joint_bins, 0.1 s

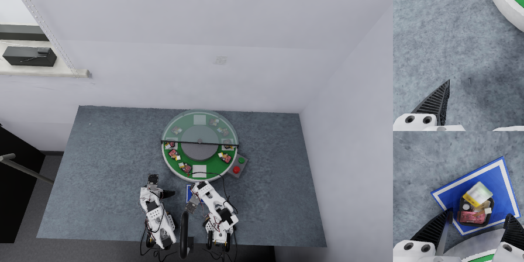R joints -41 -21 54 56 29, 115 -32 17, 3 -1 -100, 48 88 0, 61. L joints -33 -104 89 67 -116, 126 173 40, 56 28 -78, 9 -96 -28, 113. Camera -82 -7 974, 46 0 -89, 4 -100 2

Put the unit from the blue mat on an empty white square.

126 135 122 128 126 97 128 128 128 128 128 255
